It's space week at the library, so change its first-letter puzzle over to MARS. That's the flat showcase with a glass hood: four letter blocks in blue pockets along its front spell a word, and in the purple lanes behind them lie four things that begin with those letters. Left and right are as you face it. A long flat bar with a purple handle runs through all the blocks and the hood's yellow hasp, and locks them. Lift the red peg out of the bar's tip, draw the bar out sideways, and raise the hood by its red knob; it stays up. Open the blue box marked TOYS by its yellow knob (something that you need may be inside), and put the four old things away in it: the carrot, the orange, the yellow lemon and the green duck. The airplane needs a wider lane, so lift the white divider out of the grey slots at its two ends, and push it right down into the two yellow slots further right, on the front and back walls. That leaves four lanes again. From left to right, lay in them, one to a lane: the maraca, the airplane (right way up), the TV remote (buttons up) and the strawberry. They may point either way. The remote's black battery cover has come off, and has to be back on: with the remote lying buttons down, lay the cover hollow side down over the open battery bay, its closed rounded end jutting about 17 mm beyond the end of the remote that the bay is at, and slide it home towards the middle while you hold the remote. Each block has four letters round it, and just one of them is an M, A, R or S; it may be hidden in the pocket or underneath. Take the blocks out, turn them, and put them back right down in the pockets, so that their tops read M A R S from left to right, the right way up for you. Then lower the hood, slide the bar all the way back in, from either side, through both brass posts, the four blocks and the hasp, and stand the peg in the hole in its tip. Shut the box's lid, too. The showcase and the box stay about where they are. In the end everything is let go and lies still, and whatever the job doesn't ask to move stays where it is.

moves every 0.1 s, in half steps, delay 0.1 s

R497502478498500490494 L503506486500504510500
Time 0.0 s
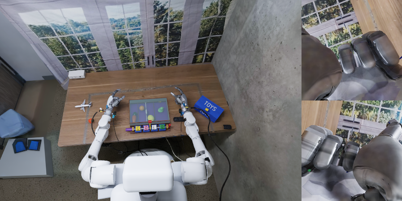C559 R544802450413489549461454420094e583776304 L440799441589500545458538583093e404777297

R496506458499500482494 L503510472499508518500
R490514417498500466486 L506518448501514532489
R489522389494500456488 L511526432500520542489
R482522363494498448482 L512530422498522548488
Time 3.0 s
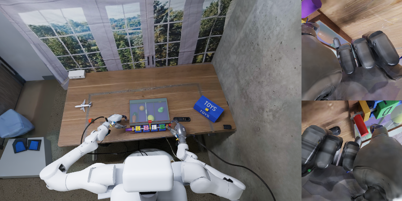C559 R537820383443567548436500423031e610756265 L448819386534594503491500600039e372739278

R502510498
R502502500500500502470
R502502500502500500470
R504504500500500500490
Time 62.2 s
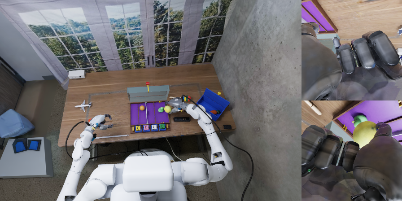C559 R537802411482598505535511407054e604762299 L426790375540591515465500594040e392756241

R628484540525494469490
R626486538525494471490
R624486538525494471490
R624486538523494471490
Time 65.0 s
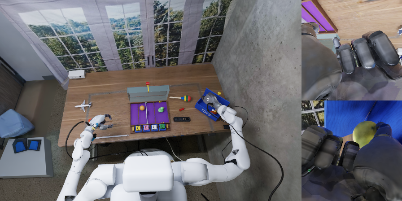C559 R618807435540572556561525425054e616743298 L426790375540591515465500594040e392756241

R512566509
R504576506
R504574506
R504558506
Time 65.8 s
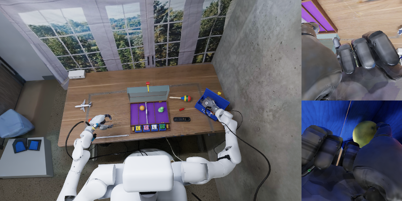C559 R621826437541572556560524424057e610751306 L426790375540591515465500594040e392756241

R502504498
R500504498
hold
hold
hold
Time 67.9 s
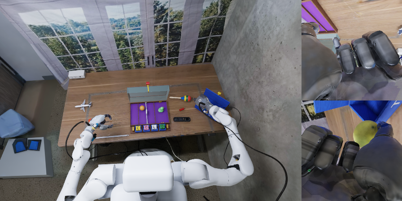C559 R592801422534583543554520418058e618743291 L426790375540591515465500594040e392756241

R359492478485502513500
R352492487485500515500
R352492493485502515500
R350490495487502515500
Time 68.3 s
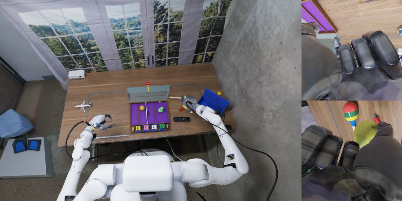C559 R568801417529590533550515415058e615748294 L426790375540591515465500594040e392756241

R346488495487500515500
R346488493487500517500
R346488495487502517500
R346490493485502517500
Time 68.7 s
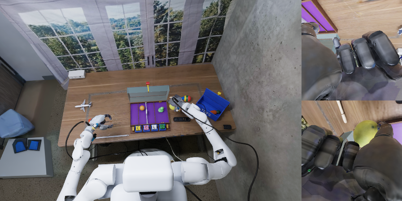C559 R540801415520596521546510412058e605758304 L426790375540591515465500594040e392756241

R346500499487500517500
R350510507487502515500
R357532516485502513500e415524564
R359544524485502513500e413516562
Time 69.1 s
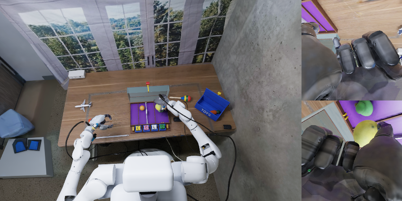C559 R508804415508599509542505409058e587767317 L426790375540591515465500594040e392756241

R376556532487502511500
R382560535487500511500
R411548530490502508500
R435534523494502506500
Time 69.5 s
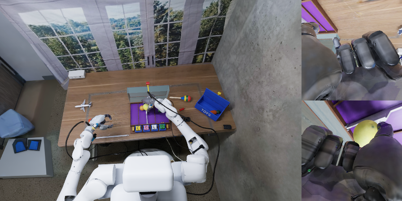C559 R488814421502600502541501409058e573769325 L426790375540591515465500594040e392756241

R467516515
R490508506
R502506500
R502506500
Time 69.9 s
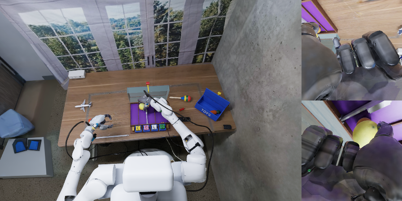C559 R481817423499600500540500408059e567769328 L426790375540591515465500594040e392756241

R502506500
R502506500
hold
hold
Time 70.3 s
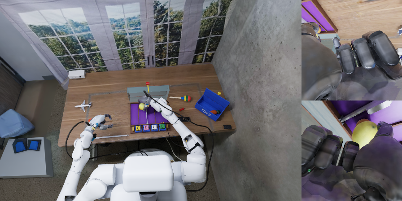C559 R482817423500600500540500408059e567769328 L426790375540591515465500594040e392756241

hold
hold
R495516512
R489532526
R489542520
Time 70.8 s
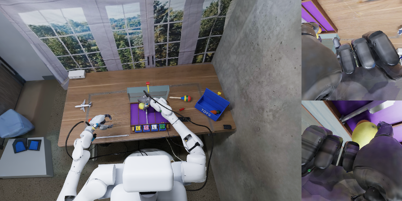C559 R481821426500600500540500408059e566768329 L426790375540591515465500594040e392756241

R489538514
R496540504
R500538498
R500518498500500500460
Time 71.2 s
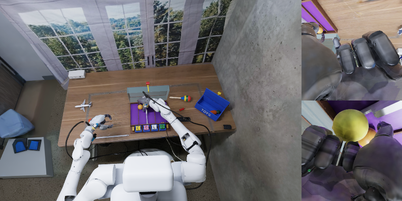C559 R480827428499600500540500408059e563768331 L426790375540591515465500594040e392756241

R502510496498500498460
R502508494498500498467
R502508496498500498470
R504508496498500500470
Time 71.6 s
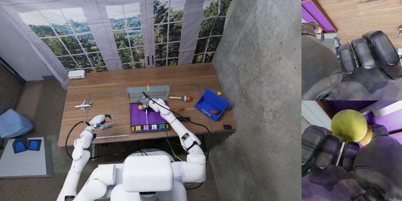C559 R479827428500600501540501408033e563768331 L426790375540591515465500594040e392756241

R504508496498500500470
R504508496
R504508496
R504508496
R504508496
R504508496
R504508496
R504508496
R504508496
R504508496
R504508496
R504508496
R504508496
R504508496
R504482496
R504458496
R518436497502500500490
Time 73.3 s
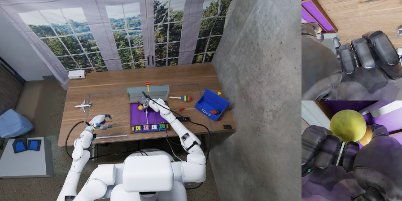C559 R480827426501600499540499408033e564768331 L426790375540591515465500594040e392756241

R528424495506498500490
R563424483506496496490
R590428468506496494490
R614430467508496492490
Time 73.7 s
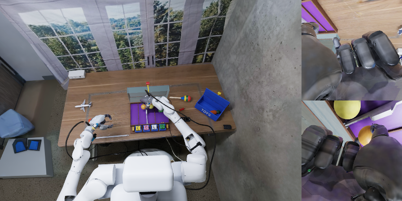C559 R491813422504600500542499409033e574767327 L426790375540591515465500594040e392756241

R622434463510494492490
R631446472510494490490
R637458478509494488490
R645472491509494488490e598446454
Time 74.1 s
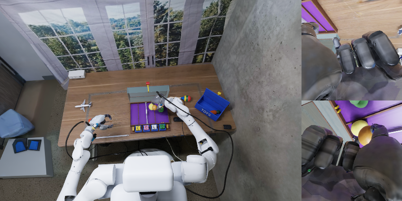C559 R512804415509600505546500411033e590763320 L426790375540591515465500594040e392756241

R648482499511494488490e594438452
R652492501511494486490
R650496499509494486490
R652498499509494486490
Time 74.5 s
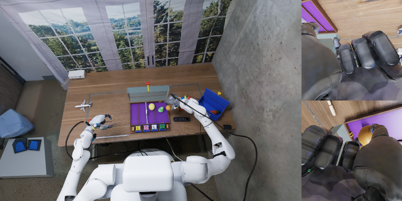C559 R540801414516598511551502414033e607752311 L426790375540591515465500594040e392756241

R650496501509494486490
R650496499507496486490
R650496499507496486490
R648498503507494486490
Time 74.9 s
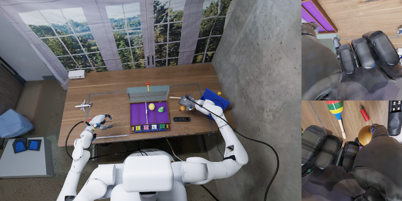C559 R569801414523596518556502417033e616741303 L426790375540591515465500594040e392756241

R646500505507494486490
R643504519509494488490
R641508530509494488490e493500526
R626510542506496490490e486510547
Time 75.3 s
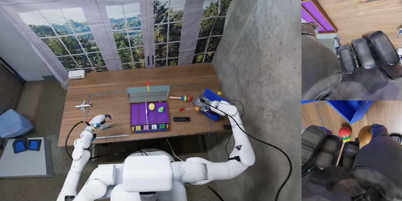C559 R599804415532592524560499420033e619733302 L426790375540591515465500594040e392756241

R606508557508496496490
R576500553508496498490
R552494544506496500490
R519490531506496500490
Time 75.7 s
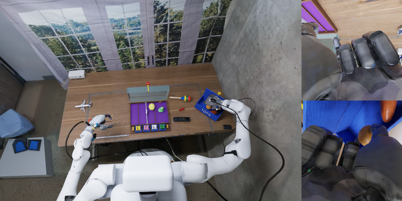C559 R621809422537589527563498422033e616734311 L426790375540591515465500594040e392756241

R499488518
R490490510
R490492506
R490492506
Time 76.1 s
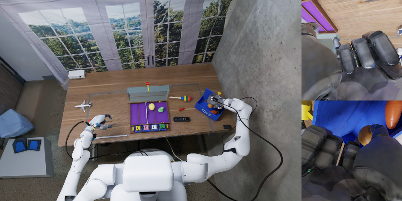C559 R624808425537588529563499422033e615733314 L426790375540591515465500594040e392756241

R490492506
R494494506
R496496504
R498498502
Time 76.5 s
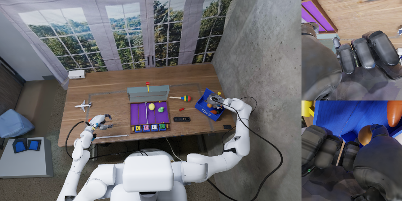C559 R622807425537588530564500423033e615733314 L426790375540591515465500594040e392756241

hold
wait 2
R495500512506502492490
R491500526513502485490
R485504529517500477490
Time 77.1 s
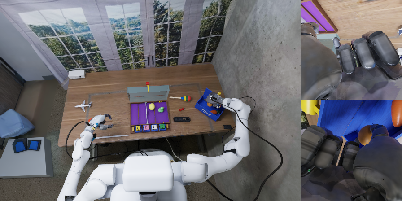C559 R622806429541585534563500422033e616735312 L426790375540591515465500594040e392756241

R483508529519502473490
R485524517513500483490
R492542504504498492490
R502558502
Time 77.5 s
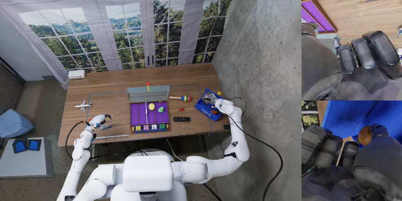C559 R620809434552574542562500422033e615739308 L426790375540591515465500594040e392756241

R502570502
R504572502
R504566504
R504550504
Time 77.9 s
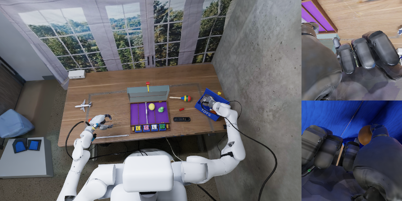C559 R620820435552574542563500422033e613743309 L426790375540591515465500594040e392756241

R502538502
R502520502500502500522
R502508500500502500522
R502502500500500500517
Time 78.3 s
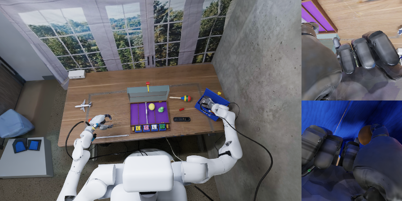C559 R621826436552574542562500422047e611746311 L426790375540591515465500594040e392756241

hold
R504502498
R504502498
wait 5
R500488498500500500506
R498474496500500500506
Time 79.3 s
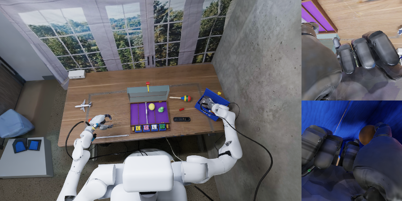C559 R621826435552575541562500422051e611745311 L426790375540591515465500594040e392756241

R496446496
R494428496
R494422498
R490424498500502498500
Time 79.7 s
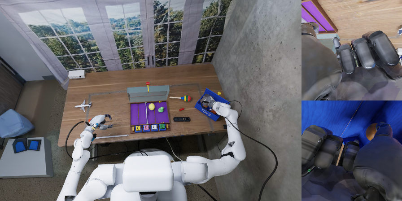C559 R620816434552575541562500422054e614742309 L426790375540591515465500594040e392756241

R474448505500510498510
R455468514502518498510
R419490524502528498509
R390498535504536498505
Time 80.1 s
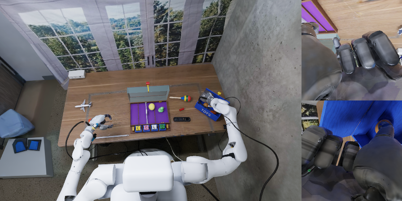C559 R616808435559573534552498415064e613743309 L426790375540591515465500594040e392756241

R362502546504542500500
R350504549504546502500
R360520546506538504500e399558571
R378534541506528504500e405540562
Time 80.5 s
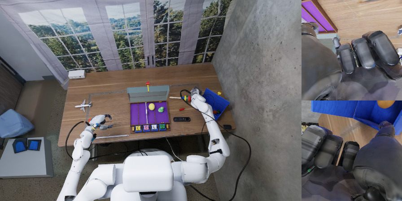C559 R595809443569571514521498402067e598757318 L426790375540591515465500594040e392756241

R423546525500520500500
R441546517500514502500
R470526509500508502500
R484510501
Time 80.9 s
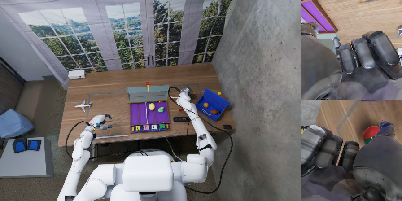C559 R581817447571570505507500400067e585763326 L426790375540591515465500594040e392756241

hold
hold
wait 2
R501518512
R503534522500498500500
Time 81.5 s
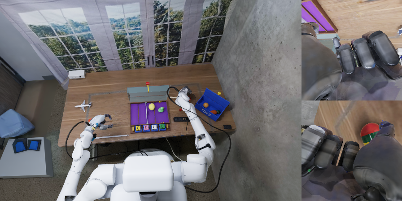C559 R580818448570571505507500400067e583763327 L426790375540591515465500594040e392756241

R503542518
R501542512
R500536506
R498532500
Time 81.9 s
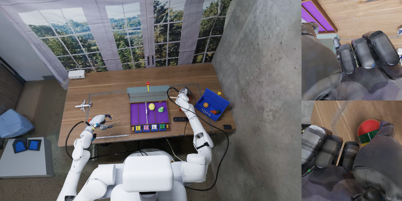C559 R581826451570571505508500400067e580763329 L426790375540591515465500594040e392756241

R498518500500498500460
R500508498500498500460
R500502498500498500460
R502502498500500500460
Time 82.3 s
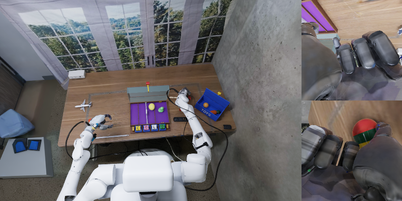C559 R581828452570571506508500400054e579763329 L426790375540591515465500594040e392756241

R502502498498500500460
hold
hold
hold
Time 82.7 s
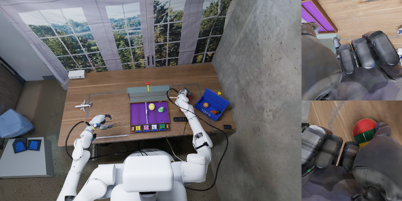C559 R581828452570571506509500400054e580763329 L426790375540591515465500594040e392756241

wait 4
R506480496
R510458494
R504440494504494500490
R498436492506488500490
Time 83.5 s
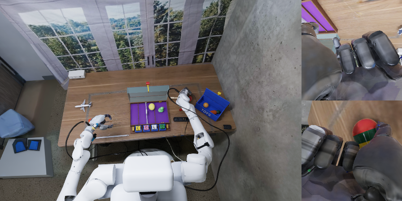C559 R582823450570571506510499400054e584762327 L426790375540591515465500594040e392756241

R481448473506472500490
R466458460506458502490
R454466446506448502490
R455466440506442502490
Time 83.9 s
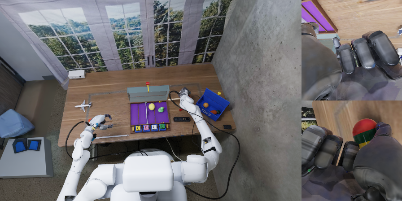C559 R576815444565573523531502405054e593761320 L426790375540591515465500594040e392756241

R447468440506442502490
R445470441506444500490
R422476446506442502490
R410478452506442502490
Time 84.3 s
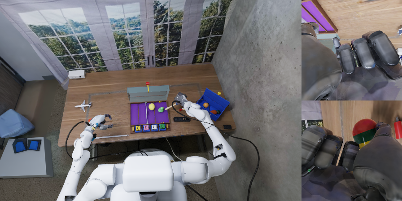C559 R562810433547573549567506426054e606754309 L426790375540591515465500594040e392756241

R393484465506446502490
R379490476506450502490
R365492484506452504490
R356490487506454506490
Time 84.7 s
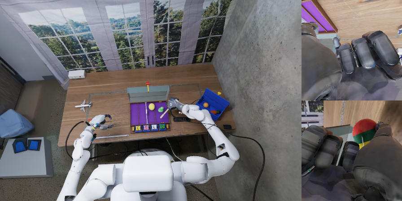C559 R538809425521572566591510460054e608751311 L426790375540591515465500594040e392756241

R358490490506454506490
R358490490506454504490e461502564
R358488492504454504490
R358488492504454504490
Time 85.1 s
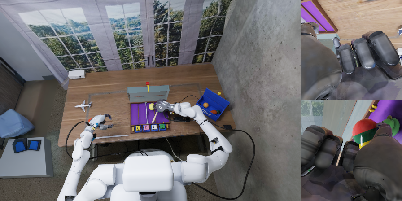C559 R515809422500571570598513487054e601752320 L426790375540591515465500594040e392756241

R356486491506454506490
R354488489506454506490
R360496498506460504490
R366502508506464504490
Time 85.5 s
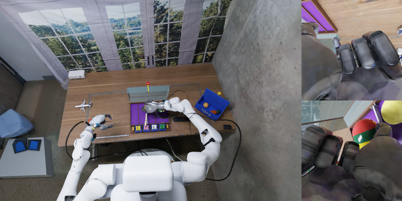C559 R488810420476569568597515519054e588752334 L426790375540591515465500594040e392756241

R383518523504476504490
R400532538502488502490
R424534537
R441528529
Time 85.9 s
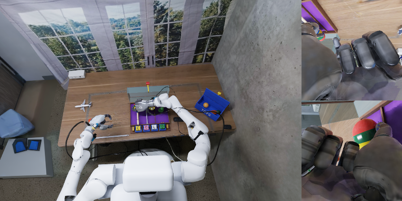C559 R468816425466568565593516532054e571751344 L426790375540591515465500594040e392756241

R465510516
R482498503
R490492502
R492492500
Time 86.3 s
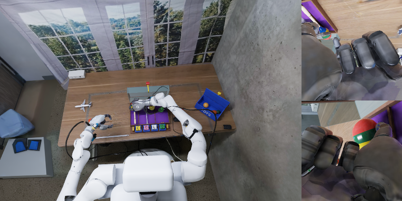C559 R463819428466568565593517532054e563750347 L426790375540591515465500594040e392756241

R492492500
R492492500
R494494500
R496496498
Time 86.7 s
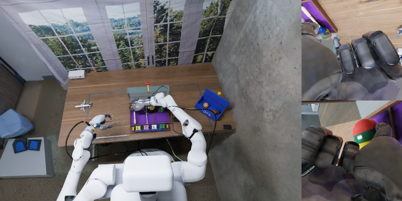C559 R463819428465567565593517532054e563750347 L426790375540591515465500594040e392756241

R496498498
hold
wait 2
R502516504500504500490
R502532510500506500490
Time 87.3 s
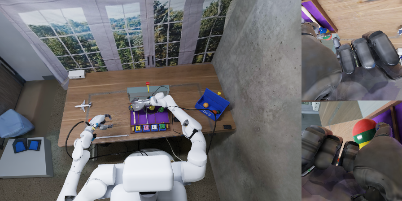C559 R462819428465567566593517532054e562750347 L426790375540591515465500594040e392756241

R502542504
R500540498
R500524496498500500517
R500510496500500500517
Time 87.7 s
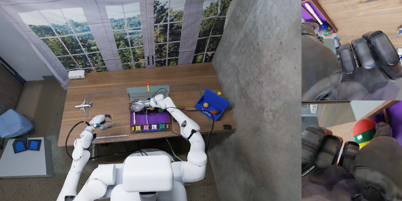C559 R462825429467567566594517530054e560751346 L426790375540591515465500594040e392756241

R500502498500500500514
hold
R504504500
R504504500
